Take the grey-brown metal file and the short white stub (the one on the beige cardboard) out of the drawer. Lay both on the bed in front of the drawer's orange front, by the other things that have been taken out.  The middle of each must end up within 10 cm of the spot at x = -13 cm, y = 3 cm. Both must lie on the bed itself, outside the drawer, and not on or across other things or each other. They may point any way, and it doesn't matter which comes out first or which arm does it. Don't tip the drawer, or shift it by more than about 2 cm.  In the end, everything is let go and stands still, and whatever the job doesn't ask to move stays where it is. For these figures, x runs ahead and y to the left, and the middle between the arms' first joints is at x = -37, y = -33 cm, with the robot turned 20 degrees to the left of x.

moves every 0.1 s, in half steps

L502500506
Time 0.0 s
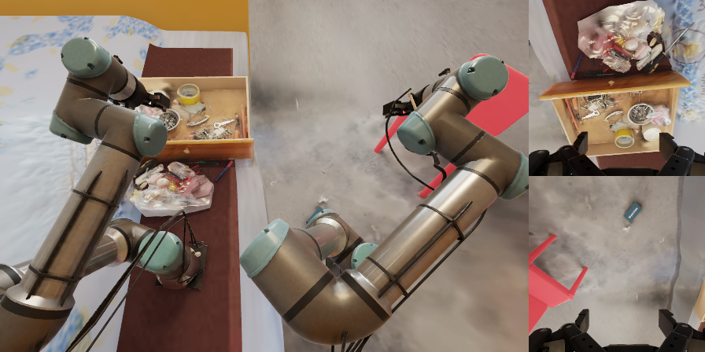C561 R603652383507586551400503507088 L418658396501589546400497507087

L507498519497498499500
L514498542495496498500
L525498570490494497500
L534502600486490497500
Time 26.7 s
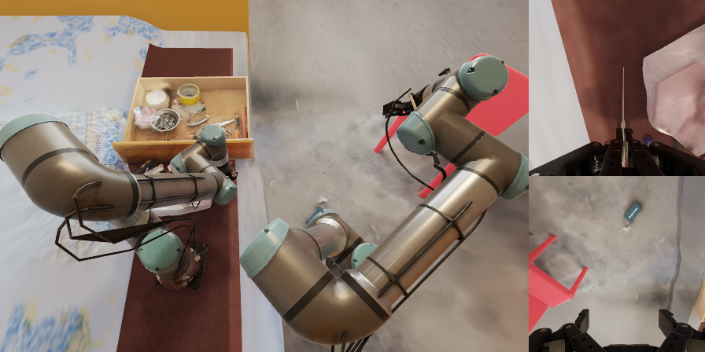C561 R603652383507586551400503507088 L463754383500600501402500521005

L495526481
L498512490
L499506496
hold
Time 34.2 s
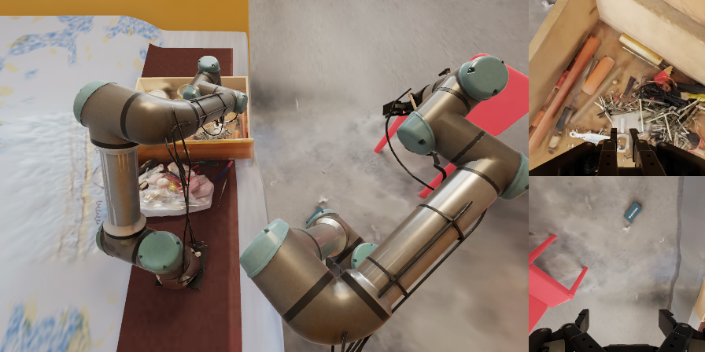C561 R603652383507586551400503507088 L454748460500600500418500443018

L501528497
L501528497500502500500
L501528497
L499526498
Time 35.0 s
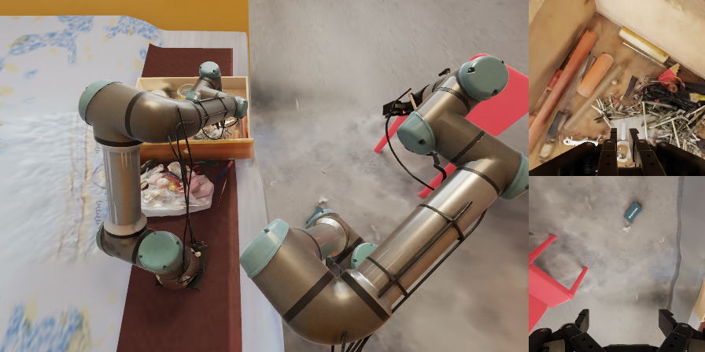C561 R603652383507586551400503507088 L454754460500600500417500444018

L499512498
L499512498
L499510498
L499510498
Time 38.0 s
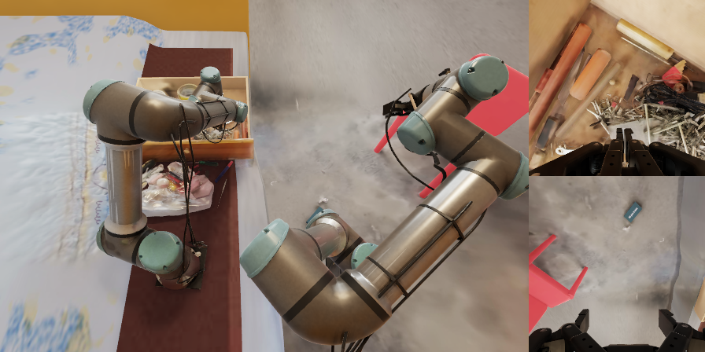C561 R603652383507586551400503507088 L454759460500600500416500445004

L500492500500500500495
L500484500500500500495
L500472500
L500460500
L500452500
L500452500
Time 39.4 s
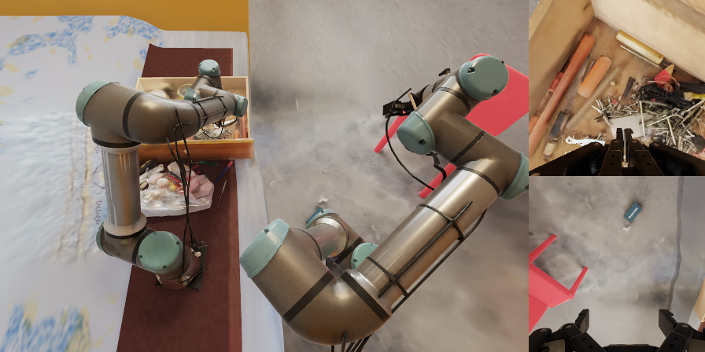C561 R603652383507586551400503507088 L454751460500600500416500446004

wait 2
L502488489500504500495
L508452459500518500495
L513402411500538500495
L515354355500558500495
L510322303500578500495
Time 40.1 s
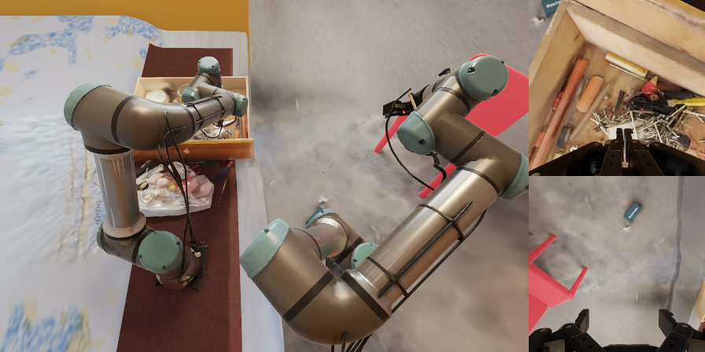C561 R603652383507586551400503507088 L455741451500600500410500457004

L506354333500566500495
L494356305500574500495
L482368291500578500495
L472380277498582501495
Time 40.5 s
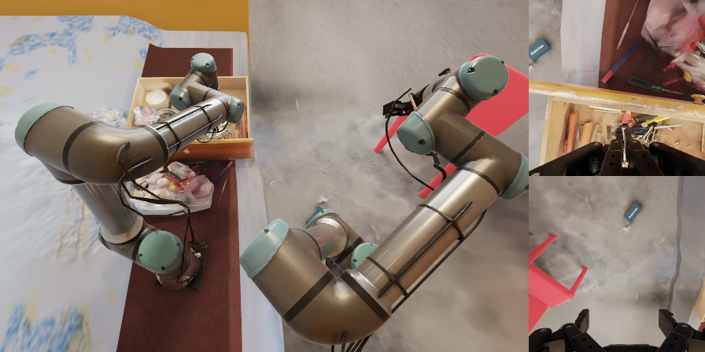C561 R603652383507586551400503507088 L456724431500600501402500482004

L466400288498578501495
L466428329498562501495
L475458383500542500495
L484478429500524500495
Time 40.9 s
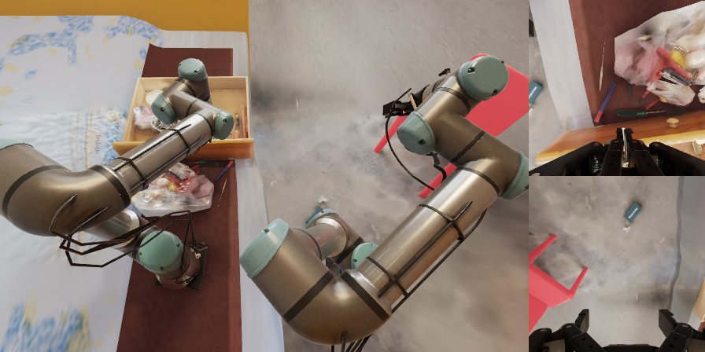C561 R603652383507586551400503507088 L452712407500600500401500514004

L490490463500514500495
L495498481500506500495
L496500491
L498502494
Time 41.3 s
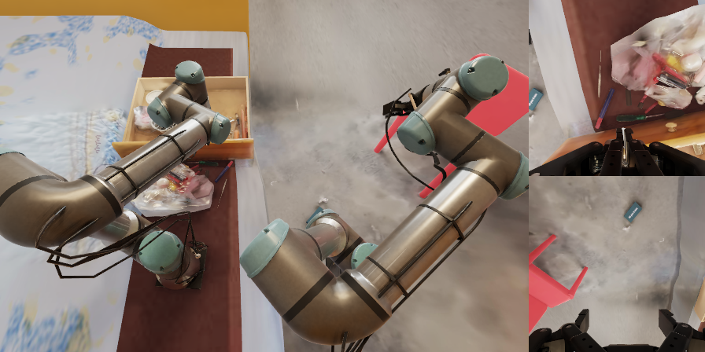C561 R603652383507586551400503507088 L451711404500600501402500517004

L499502496
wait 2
L500516500
L506552504500502500495
L511602506500504500495
L513656506500508500495
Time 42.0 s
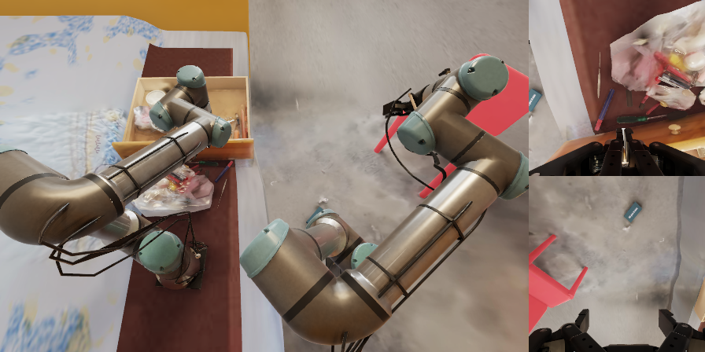C561 R603652383507586551400503507088 L452716404500600500402500518004

L509698496500510500495
L502720482500510500495
L493718466500510500495
L486694458500508500495
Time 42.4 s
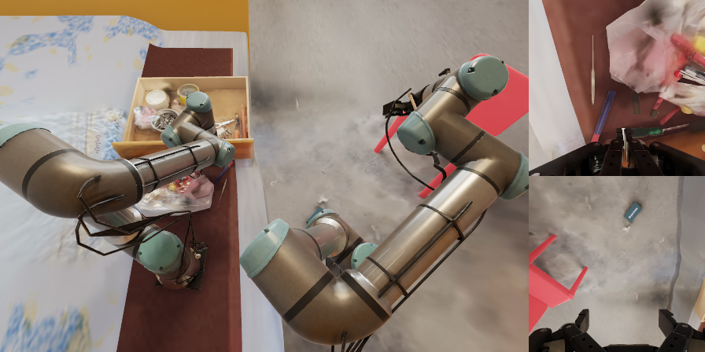C561 R603652383507586551400503507088 L453741403500600500402500522004

L484650459500508500495
L488598468
L492558479
L496530489
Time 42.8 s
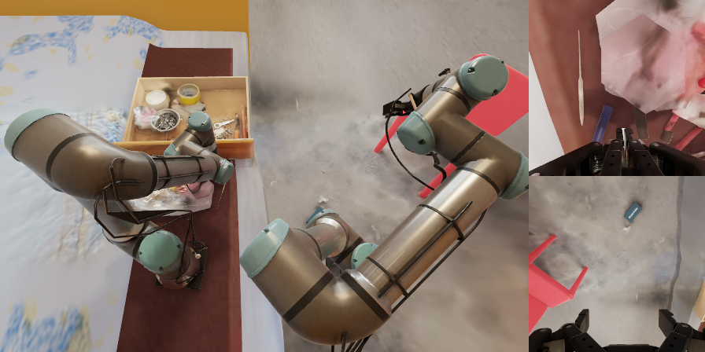C561 R603652383507586551400503507088 L451755398500600500403500525004

L499514496
L499506498
hold
hold
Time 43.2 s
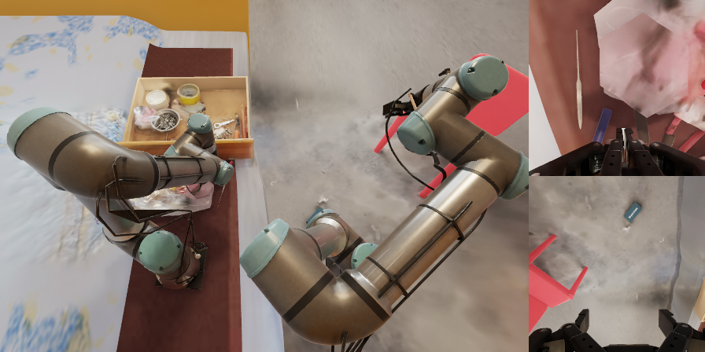C561 R603652383507586551400503507088 L451756398500600500403500525004

hold
L501508502
L501514502
L501516502
L500516500
L500514500
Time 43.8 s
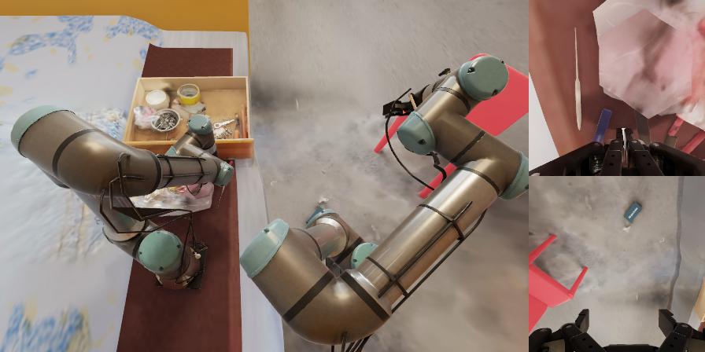C561 R603652383507586551400503507088 L451758398500600500403500525004

L500510500
L500506500500500500514
L500504500500500500511
L500500500500500500511
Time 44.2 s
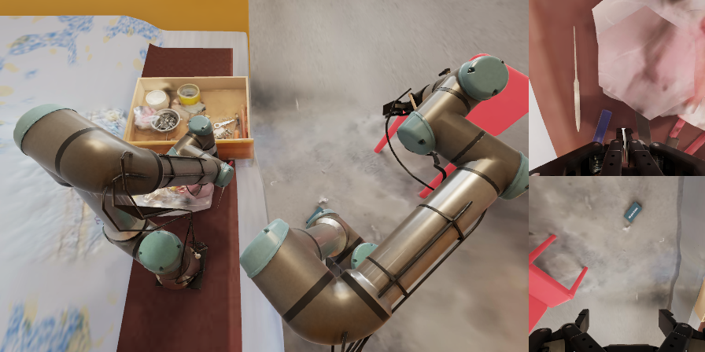C561 R603652383507586551400503507088 L451759398500600501403500525006

L500500500500500500511
L500486500500500500508
L500474500
L500464500
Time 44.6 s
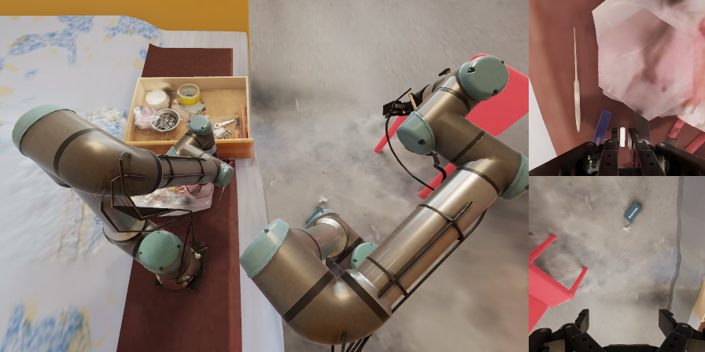C561 R603652383507586551400503507088 L451758398500600500403500525015

L501464502
L501460502500500500524
L501458502500500500524
L501458502500500500524
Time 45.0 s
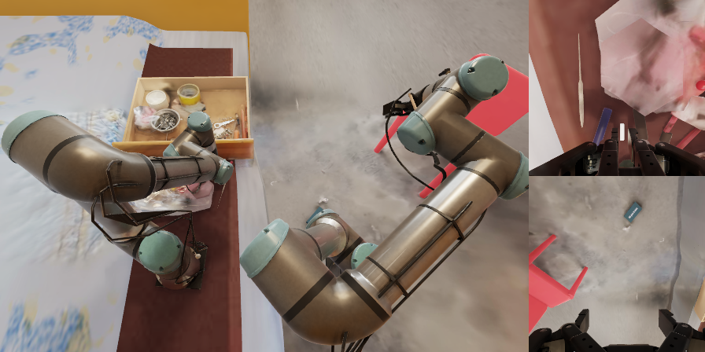C561 R603652383507586551400503507088 L451754398500600500403500525019

L501468502500500500524
L501478502500500500517
L501486502
L501492502
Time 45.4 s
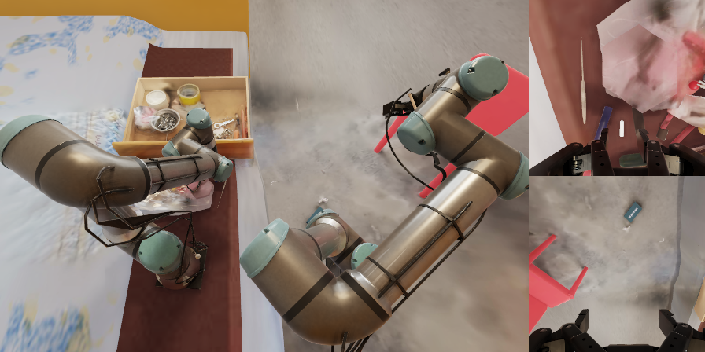C561 R603652383507586551400503507088 L451751398500600500403500525039

L501494502
L501496502
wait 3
L501482502
L505442502
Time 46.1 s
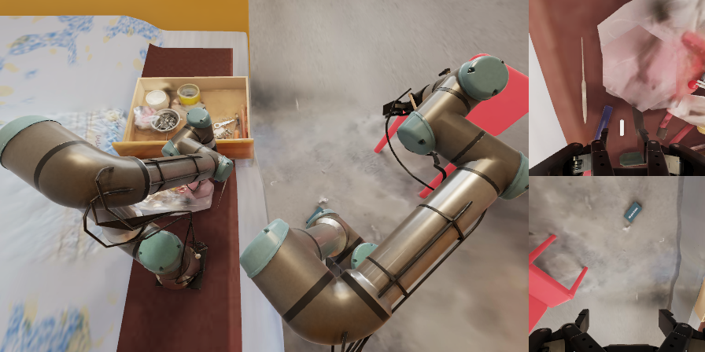C561 R603652383507586551400503507088 L451750398500600500403500525039

L507388502
L504340494
L501318485
L497336480
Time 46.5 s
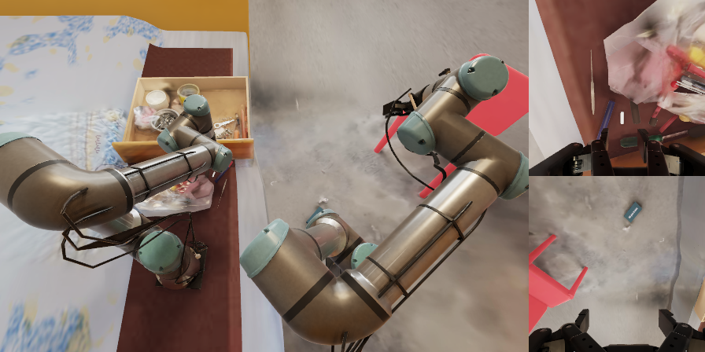C561 R603652383507586551400503507088 L452734398500600500403500525039

L495382481
L494426485
L496460491
L499482496
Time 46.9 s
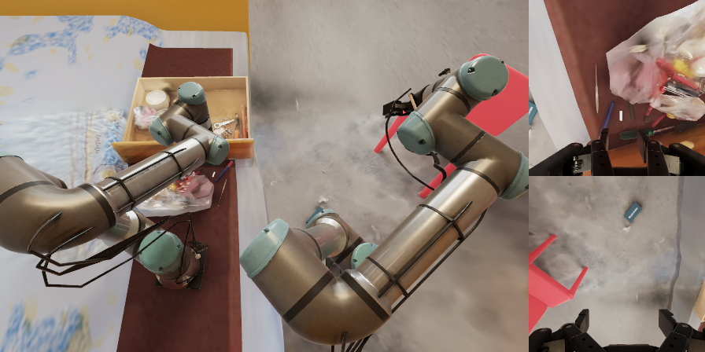C561 R603652383507586551400503507088 L451722396500600500403500525039

L499492498
hold
hold
hold
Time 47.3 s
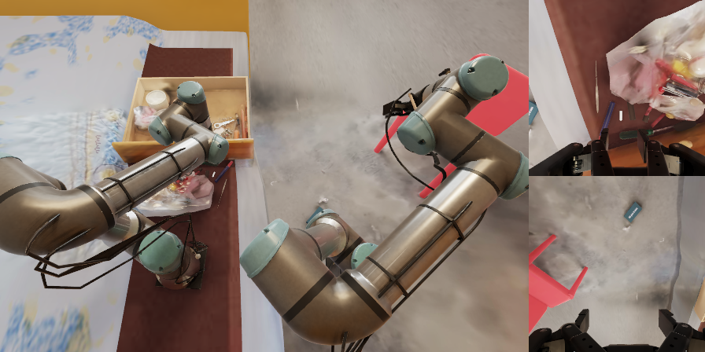C561 R603652383507586551400503507088 L451722396500600500403500525039

hold
hold
hold
hold
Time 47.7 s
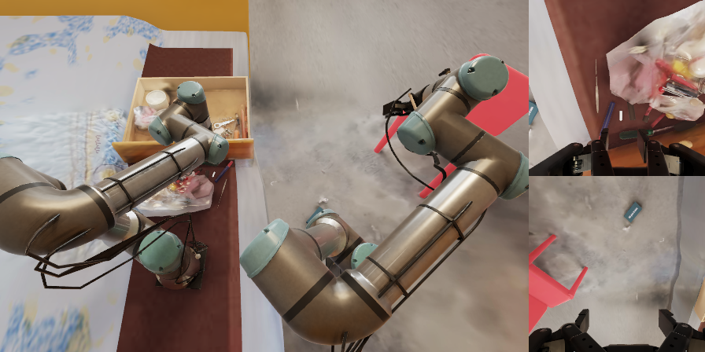C561 R603652383507586551400503507088 L451722396500600500403500525039

hold
hold
hold
hold
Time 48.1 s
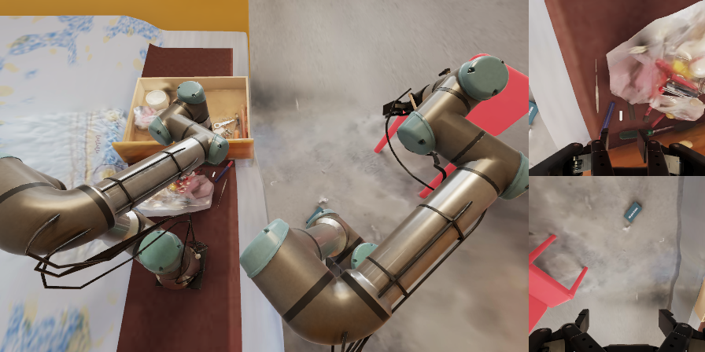C561 R603652383507586551400503507088 L451722396500600500403500525039

hold
hold
hold
hold
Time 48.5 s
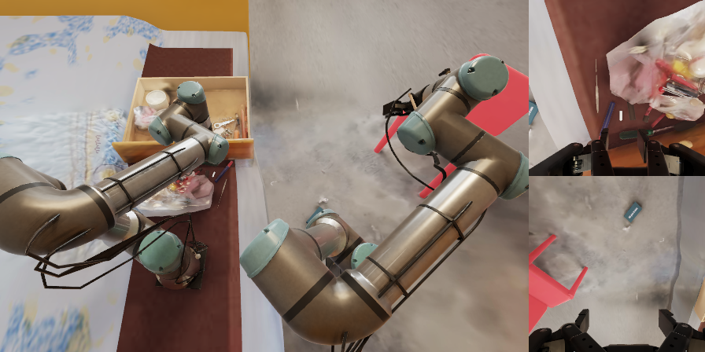C561 R603652383507586551400503507088 L451722396500600500403500525039

done
